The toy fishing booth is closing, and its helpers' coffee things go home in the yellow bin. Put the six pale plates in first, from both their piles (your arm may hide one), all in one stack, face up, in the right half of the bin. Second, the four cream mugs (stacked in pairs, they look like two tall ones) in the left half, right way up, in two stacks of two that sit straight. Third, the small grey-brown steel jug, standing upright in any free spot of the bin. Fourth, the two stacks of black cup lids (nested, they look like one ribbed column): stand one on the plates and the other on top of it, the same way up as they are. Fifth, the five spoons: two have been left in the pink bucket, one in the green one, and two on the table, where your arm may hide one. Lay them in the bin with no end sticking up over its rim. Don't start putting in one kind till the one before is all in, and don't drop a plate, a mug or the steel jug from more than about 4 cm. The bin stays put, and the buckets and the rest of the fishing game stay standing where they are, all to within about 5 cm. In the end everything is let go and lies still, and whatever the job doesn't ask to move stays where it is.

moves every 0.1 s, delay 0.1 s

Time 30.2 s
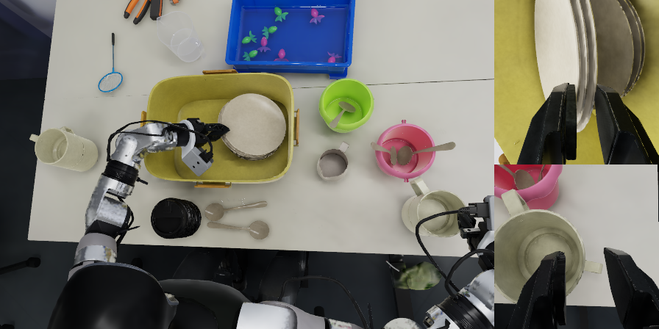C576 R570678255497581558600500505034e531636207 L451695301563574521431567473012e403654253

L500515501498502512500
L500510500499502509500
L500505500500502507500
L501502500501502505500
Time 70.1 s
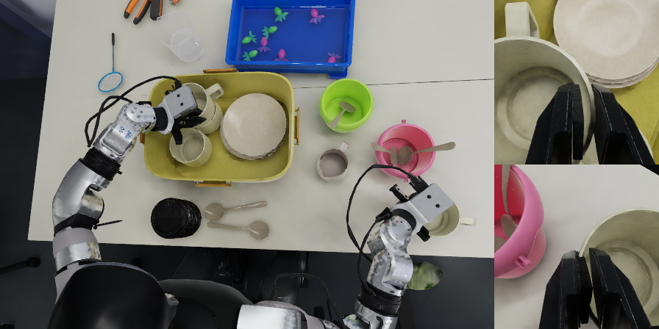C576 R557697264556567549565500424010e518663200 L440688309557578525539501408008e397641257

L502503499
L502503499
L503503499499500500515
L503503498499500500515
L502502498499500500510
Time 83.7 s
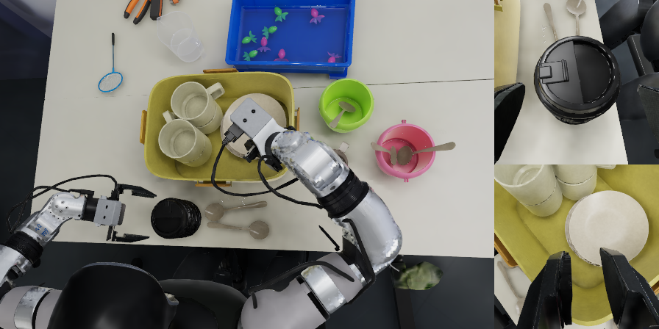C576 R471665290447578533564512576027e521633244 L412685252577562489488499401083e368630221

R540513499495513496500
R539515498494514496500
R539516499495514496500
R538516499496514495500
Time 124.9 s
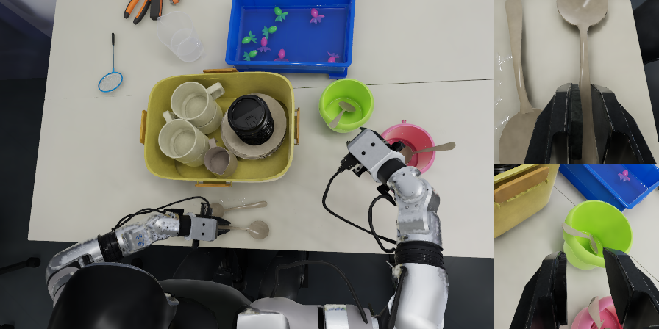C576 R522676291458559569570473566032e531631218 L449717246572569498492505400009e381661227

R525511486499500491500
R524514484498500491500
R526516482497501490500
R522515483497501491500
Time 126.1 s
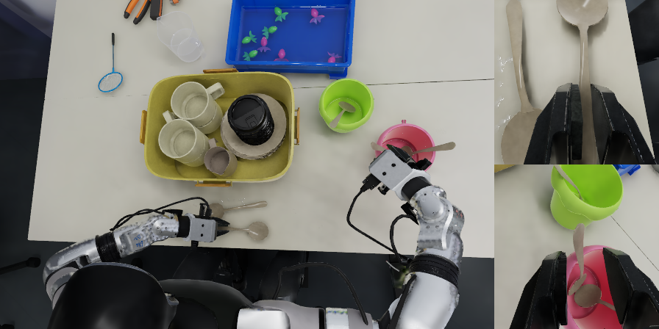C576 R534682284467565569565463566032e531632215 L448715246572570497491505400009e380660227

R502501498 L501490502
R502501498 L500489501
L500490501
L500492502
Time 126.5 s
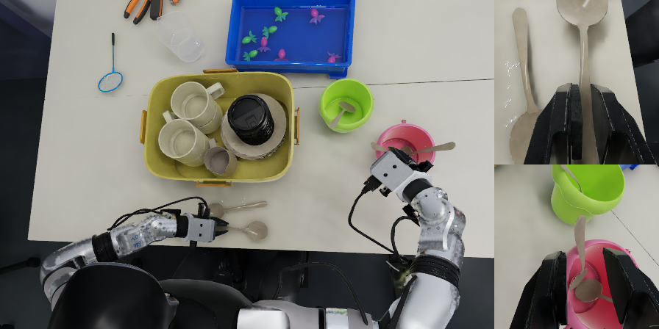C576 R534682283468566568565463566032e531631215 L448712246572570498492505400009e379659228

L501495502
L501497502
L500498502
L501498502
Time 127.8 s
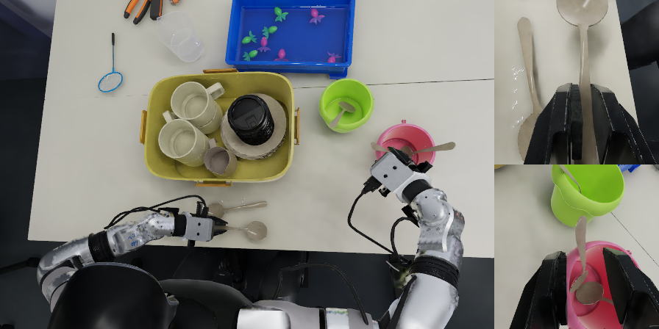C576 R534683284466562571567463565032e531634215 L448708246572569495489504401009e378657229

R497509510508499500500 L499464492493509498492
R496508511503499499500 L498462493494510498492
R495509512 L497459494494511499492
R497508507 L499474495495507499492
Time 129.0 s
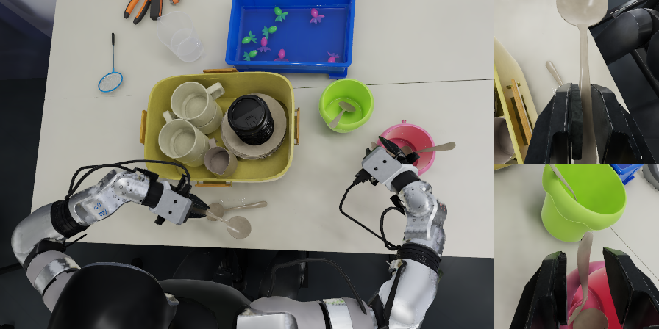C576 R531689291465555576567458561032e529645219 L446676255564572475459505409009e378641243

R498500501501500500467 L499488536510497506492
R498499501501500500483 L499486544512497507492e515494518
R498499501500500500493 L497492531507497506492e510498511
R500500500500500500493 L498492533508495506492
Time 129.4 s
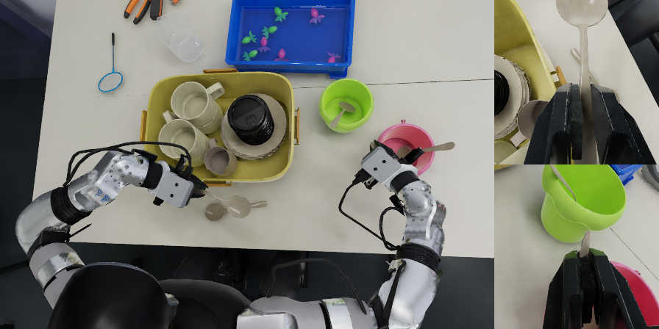C576 R531690291466555576567457561008e529645219 L446672265559579482458511410009e382638248

R501500500500500500493 L500488540511494507492
L501487545513494508492
L502496545513495511492
L505503546513495514492
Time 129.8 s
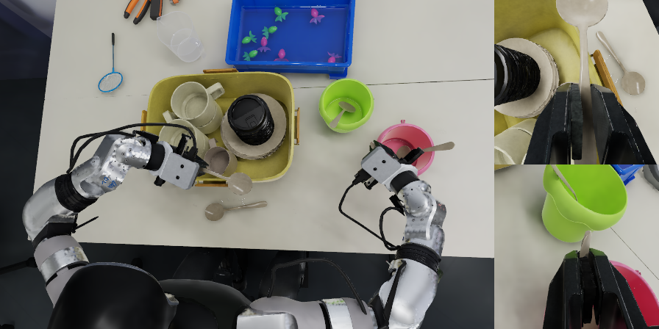C576 R531690291465555576567458561008e529645219 L447668277552585494459519411009e387636253

L503505534510496511492
L504516524508499512492
L508525518508502514492
L509521516507502511492
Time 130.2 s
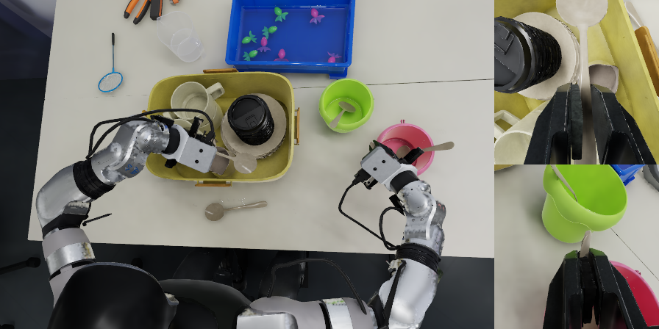C576 R531690291465555576567458561008e529645219 L450673286539592502456521413009e395634258

R500495500 L507523514507502511492
R501491500 L509527511506503512492
R503490500 L510525508506504512492
R504485500 L507525509506503511492
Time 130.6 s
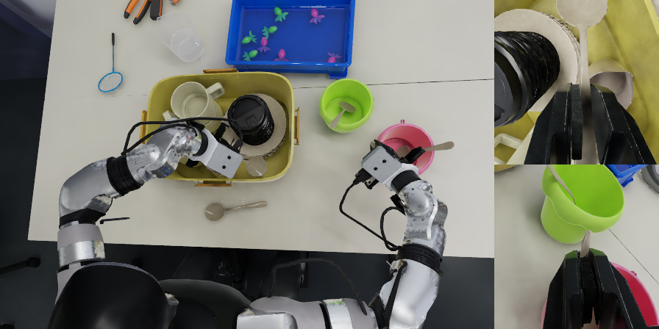C576 R531688291465555576566457561007e529643219 L455683286526596504447518417009e405636261

R506479499 L507525508506504511492
R506474499 L505522507504503508492
R505473500 L499518509503500504492
R503483500 L498515507502499501492
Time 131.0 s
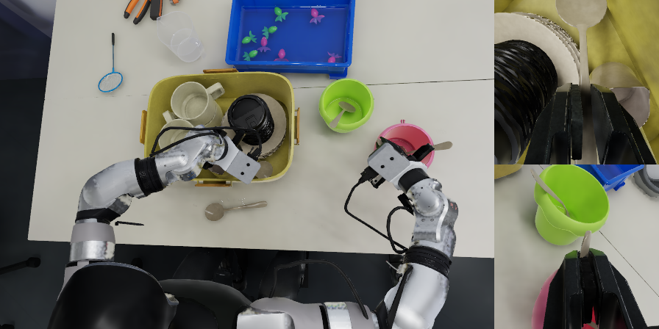C576 R533681291466555576566457561007e531639218 L458693287516599506441514421009e412639261

R502492500 L499513507503499500492
R501498500 L499509507503499500492
R502499500 L499507506
R502499500 L500503506
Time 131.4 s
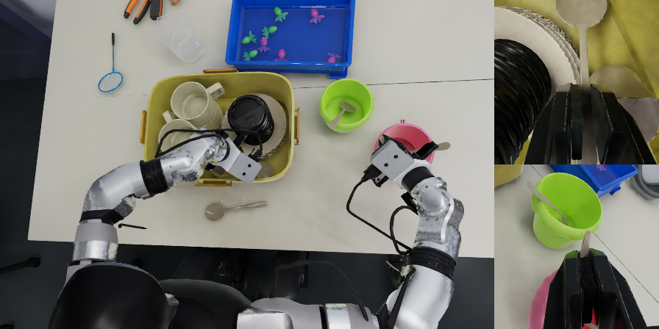C576 R533678291465555576566457561007e531636217 L458698287516599506442515420009e413642261

R502499500 L500500506
L500498506
L500498506
L500498506502499501518
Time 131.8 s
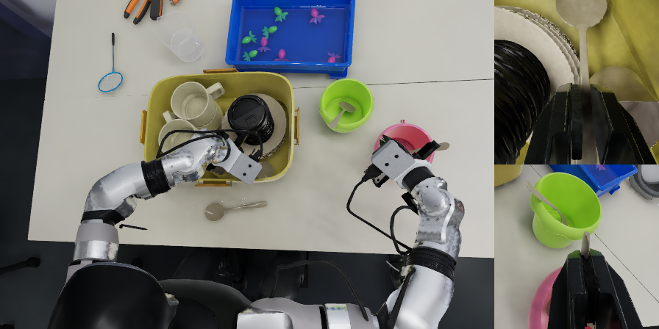C576 R534677291465555576567458561004e531636217 L458699287516599507442515420009e413643260

L499498506502499500518
L499497505502500500513
L500497504
L501498502
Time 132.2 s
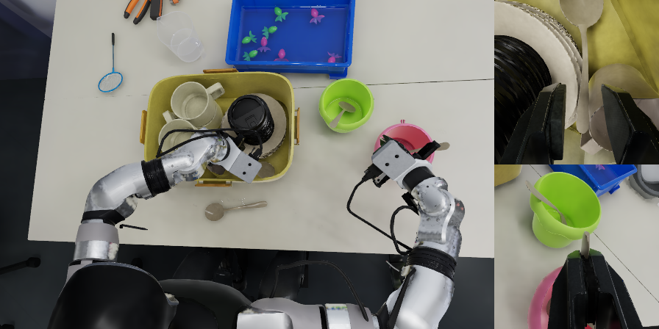C576 R534677291466555576567458561004e531636217 L457699288515599508442515420026e413643260

hold
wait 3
L500494500
L499488500
L499485498
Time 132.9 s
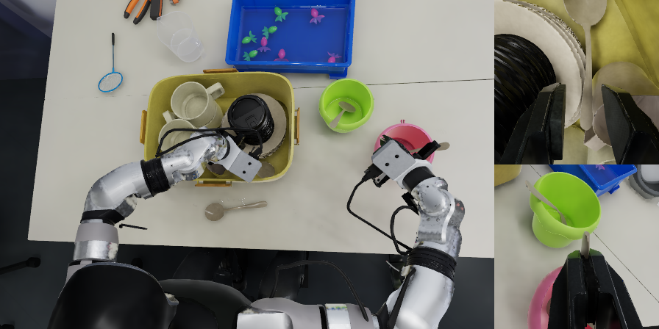C576 R534677291466555576567458561004e531636217 L457697289515598509441516421026e413642261

L500486497
L500488497
L500492497
L500493498
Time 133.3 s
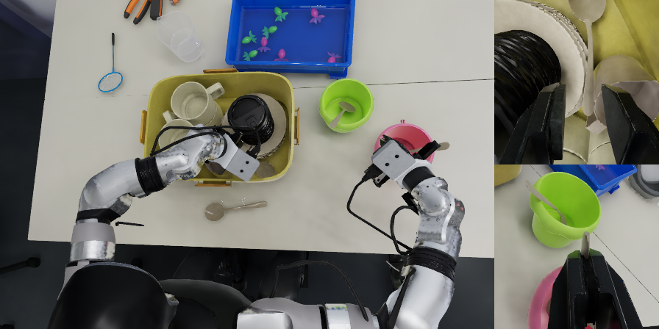C576 R534677291466555576567458561004e531636217 L457693289515598510441517421026e412639261

L500493498
L500492498
L500492498
L500492498
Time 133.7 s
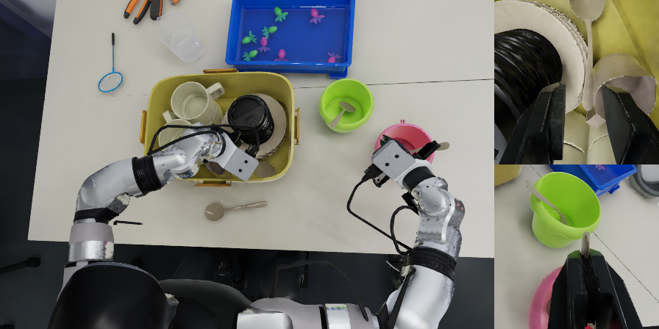C576 R534677291466555576567458561004e531636217 L457690289515598509441517421026e412638261

L500495498
L500498498
hold
hold
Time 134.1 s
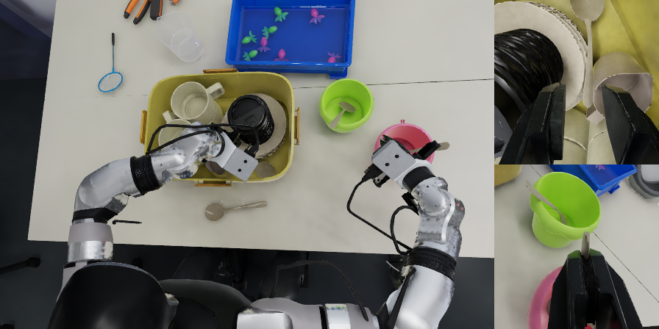C576 R534677291466555576567458561004e531636217 L457689289515598509441517421026e411637262

hold
hold
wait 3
R497487504496497496497 L487493499498496499500
R494473508493494492497 L475486498497492497500
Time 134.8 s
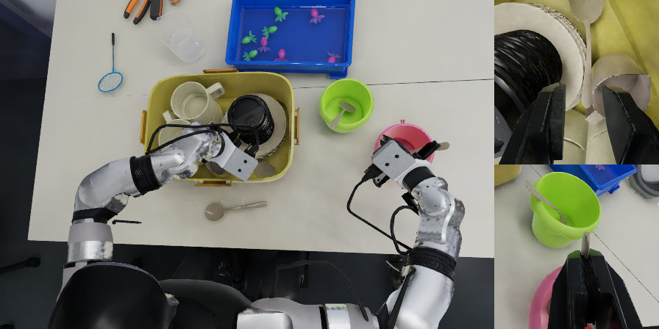C576 R534677291466556576567457561004e531635218 L456688288516598509442516420026e410637261

R493474508493495492497 L477486497497492497500
R485482505491493494497 L479486493495493496500
R477484504490491494497 L475484492494491495500
R473481504490490493497 L468482494494489495500
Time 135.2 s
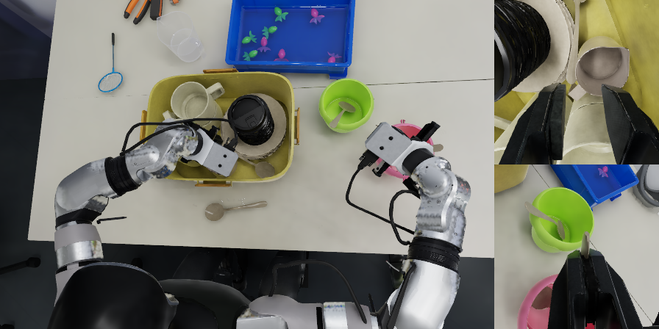C576 R530666295465563569557457569004e531629220 L447683288518598507452515414026e401634260

R470487501490490494497 L471484492494490495500
R466491500491489495497 L472486493495490495500
R463492500491489495497 L471487493495490496500
R474496499493492496497 L481491495496493497500e484489490
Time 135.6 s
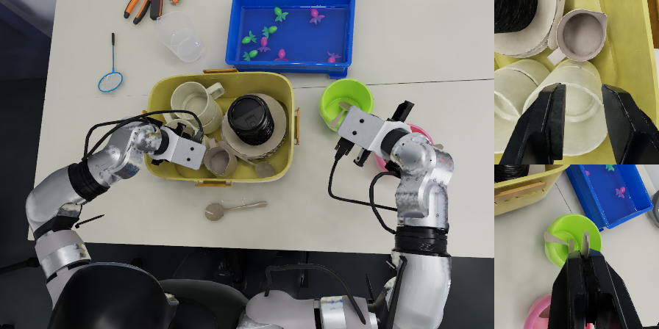C576 R518659297460571558545460580004e530627224 L434677286522597504466511407026e391632256

R475498499494492496497 L480493495496493497540e484489488
R470497498495490495497 L474496494496491497540
R460493499495487494497 L467496493495489496540
R473496498496491495497 L478496495497493496523
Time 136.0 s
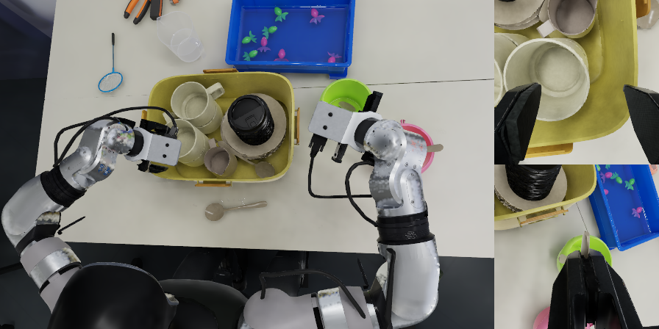C576 R507656297456576548533464587004e529628229 L425673285525597503478508403067e384628251

R473500497496492495497 L479496496497493496510
R468499496497490494497 L474497495497492497500
R459496496498487494497 L466497494496489497500
R472498497499491495497 L476498496497492497500
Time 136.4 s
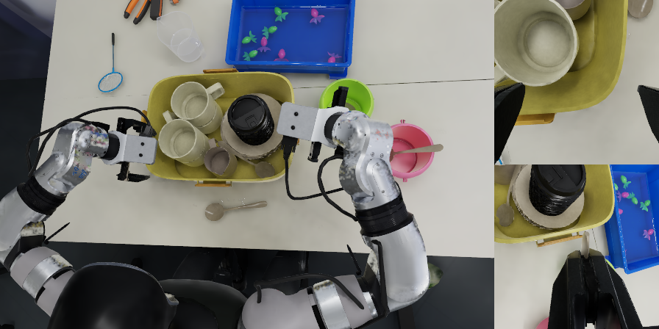C576 R495654296455580539520466592004e526628234 L415672283528596503489506401083e378627244

R472501496499491494497 L476499496497492497500
R466501494500489493497 L472500496497490497500
R459500493500487493497 L464500495497487497500
R472501495500491494497 L475500497498491497500
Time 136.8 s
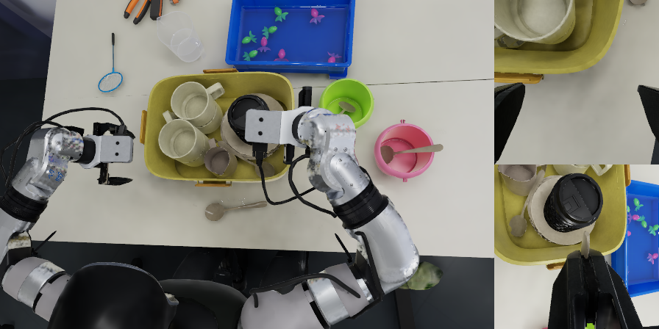C576 R483654294455583532506466594004e523628240 L405671282530595503501503400083e374625238

R472502494501491494497 L474501497498491497500
R468502492502490494497 L470503496498490497500
R460503491503487493497 L462504495497487497500
R472502494503491494497 L474502497498491497500
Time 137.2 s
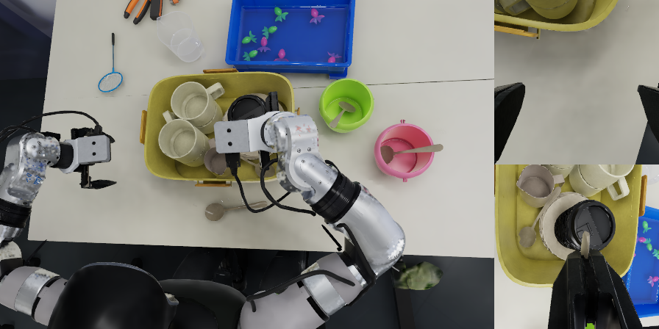C576 R472655291456586526492467594004e519628245 L394671280533594505513500401083e372624233

R475510494501492494497 L487501499499495498500
R473517493498492493497 L495502499
R467521492497490492497 L497502498
R479513496500494494497 L496502498
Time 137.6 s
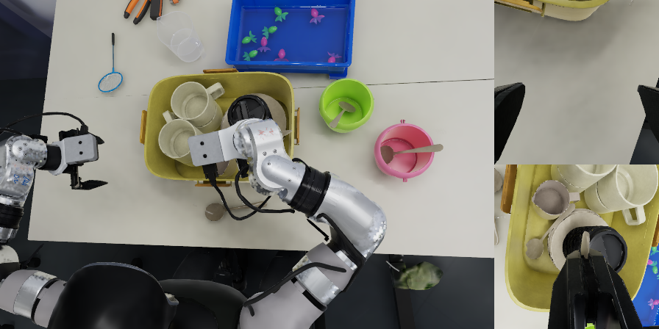C576 R462659287459589519479470593004e514629251 L390671280534594506518499402083e371623232

R486519498498497495497 L497502498
R488527498495497494497 L497502498
R485535496492496494497 L498502499
R490538497491498493497 L498501499
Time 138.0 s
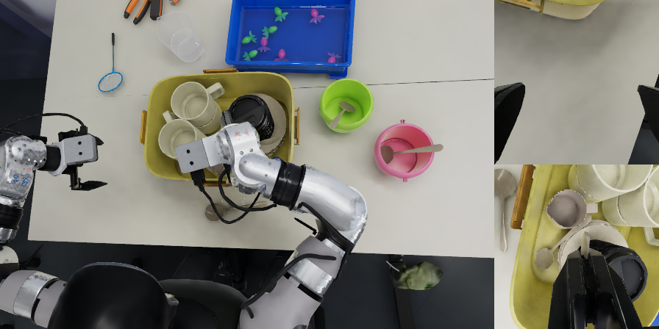C576 R456668284463592510472479594004e508632255 L390672280534594506519499402083e371623232

R493539498490499494497
R495538499490499494497
R496536499491499494497
R497534499492499494497
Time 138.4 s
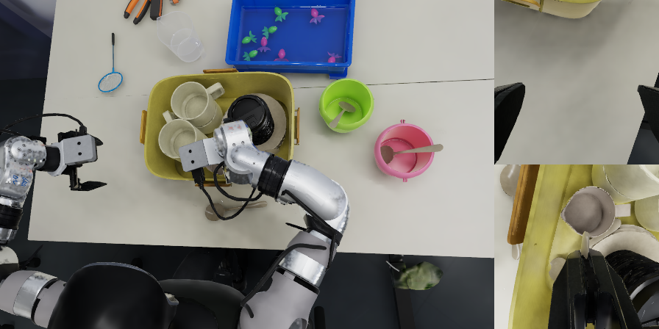C576 R454682283469595496472495596004e503637257 L389672280534594505519499402083e371623231

R498527501496499496497 Le501495501
R498521502 Le501494501
R498516503 L500502499
R496514502502497499497 L500504498
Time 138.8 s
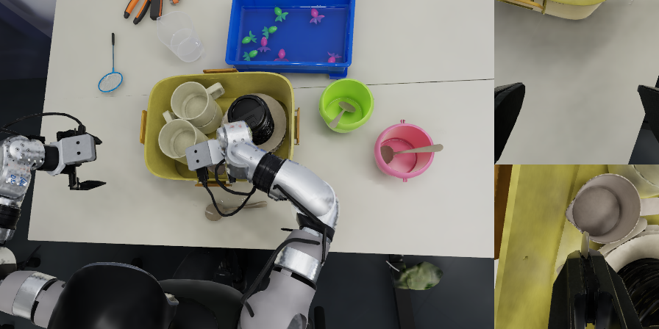C576 R454692282472596490474503596004e499642257 L389671280534594506519499402083e371622231

R496511502502497499497
R496508501502497499497 L501498502
R496504501503498500497
R496501501502498500497
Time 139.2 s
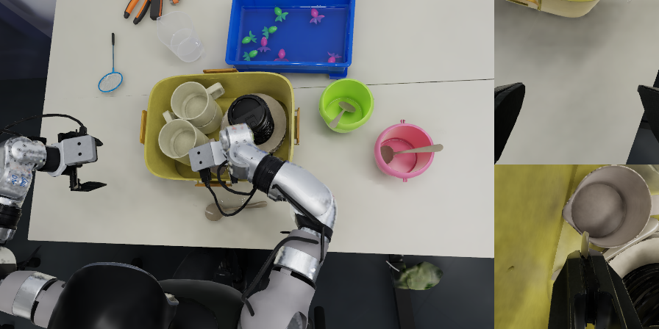C576 R454697282473596490474503596004e499644257 L389672279534594505520498402083e371622231

R496499501502497499497
R496498501502497499497
R496498502502497499523
R496498502502497499523
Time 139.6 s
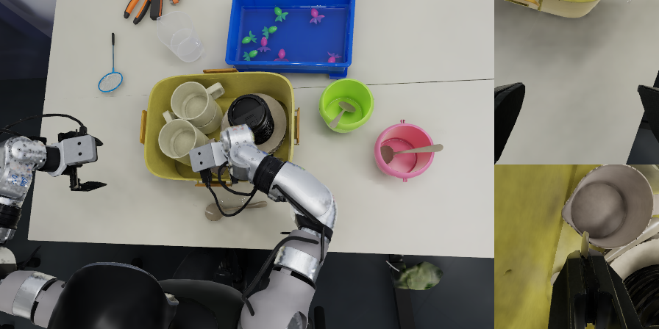C576 R454697282472596490473503596007e499644257 L389672279534594505520498402083e371622232

R497497501502498500515
R498498500
R498499500
hold
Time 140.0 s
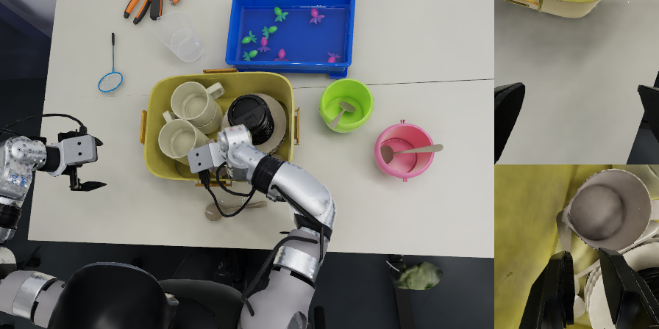C576 R453697282473596490471501596025e498644257 L389672280534594505519498402083e371622232

hold
hold
hold
R500494500
R501488500
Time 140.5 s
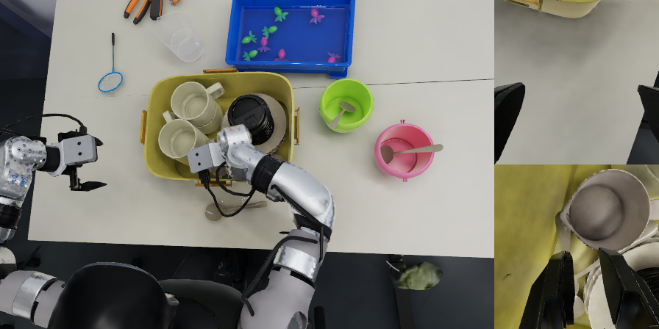C576 R453697283473596491471501596025e498644257 L389672280534594505519498402083e371622232

R501484500
R501485499
R500487498
R500492498
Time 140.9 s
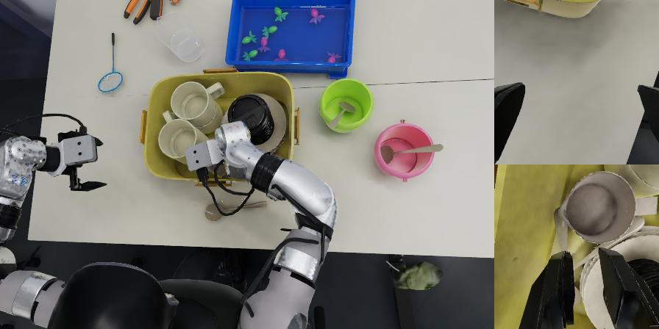C576 R454692283474596492471500596025e499641257 L389672280534594505519498402083e371622232

R500493499
R500492499
R500491499
R500491499
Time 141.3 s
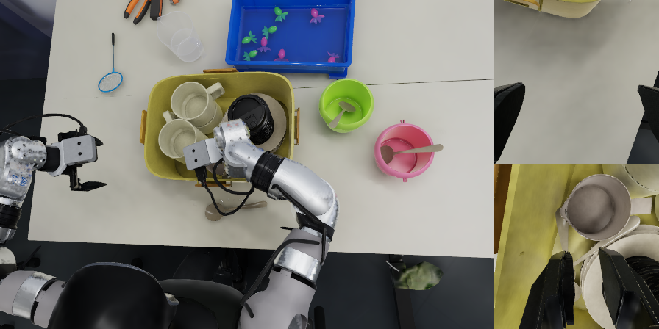C576 R454689283474596492471500596025e499640258 L389672280534594505519498402083e371622232

R500492499
R501494499
R500497499
hold
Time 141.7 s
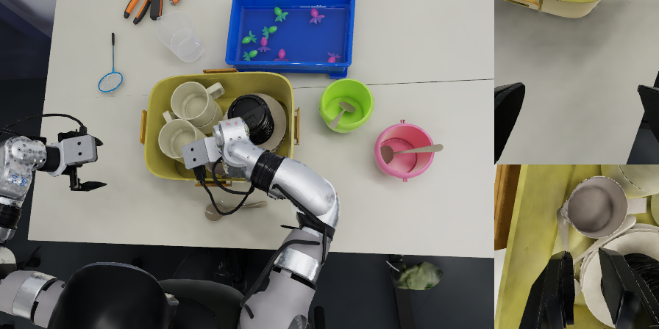C576 R454687283474596492471500596025e500639258 L389672280534594505519498402083e371622232

hold
hold
hold
hold
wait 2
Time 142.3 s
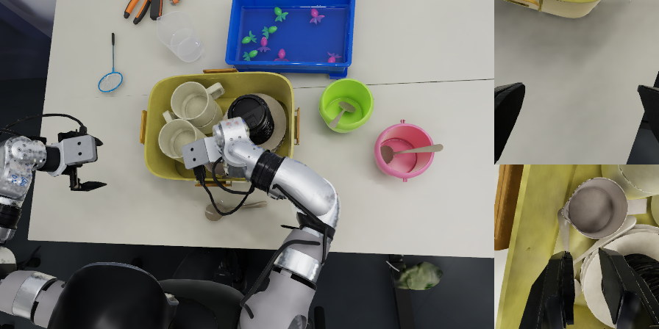C576 R454687283473596491471501596025e500638258 L389672280534594505519498402083e371622232

hold
R500484498500500500506
R500468497501499501506
R498457485502497508500
R497456474503496514500
R495467463504495518500
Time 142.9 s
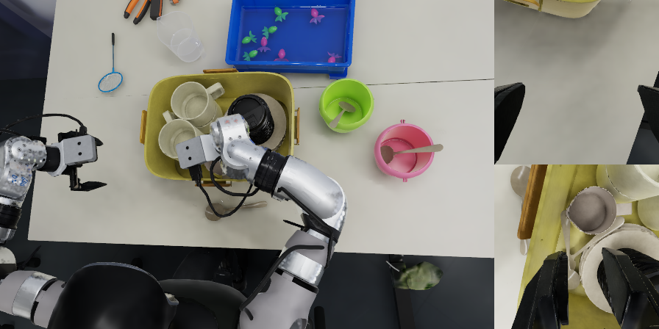C576 R454676281468595494471497596031e503634257 L389672280534594505519498402083e371622232

R493480458504494519500
R494490470503495513500
R496502474503496511500
R497516473503498511500
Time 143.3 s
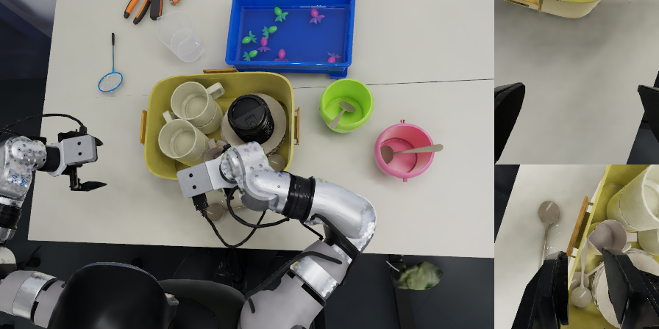C576 R453669269451587495468487594031e513636250 L389672280534594505519498402083e371622232

R499520472502498511500
R497521475503498510500
R498525477503500510500
R499525479503501508500
